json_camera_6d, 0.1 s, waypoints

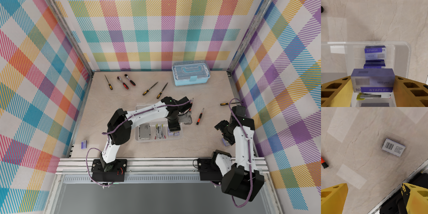R 359 157 869, 5 37 93, 60 73 -32, 73. L 87 105 906, 18 47 86, 7 87 -49, 50. Camera 950, -1 -51 -86
{"right": {"position": [0.359, 0.157, 0.869], "rotation": [0.797, -0.575, 0.184, 0.601, 0.732, -0.321], "gripper": 0.073}, "left": {"position": [0.087, 0.105, 0.906], "rotation": [0.981, -0.150, -0.127, 0.070, 0.870, -0.488], "gripper": 0.050}}

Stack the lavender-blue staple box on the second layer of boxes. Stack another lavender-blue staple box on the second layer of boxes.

{"right": {"position": [0.394, 0.166, 0.891], "rotation": [0.941, -0.337, 0.038, 0.329, 0.880, -0.343], "gripper": 0.074}, "left": {"position": [0.092, 0.109, 0.918], "rotation": [0.981, -0.163, -0.109, 0.090, 0.869, -0.487], "gripper": 0.039}}
